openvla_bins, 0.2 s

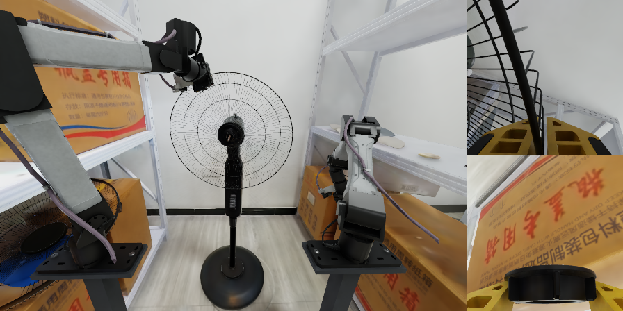R 548 236 814, 41 89 18, 59 -41 70, 50. L -95 -284 618, 22 -25 94, -29 -94 -18, 4. Camera 1127, 2 -95 -32

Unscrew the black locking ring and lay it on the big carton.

147 125 131 119 119 122 22 128 128 128 128 128 128 0
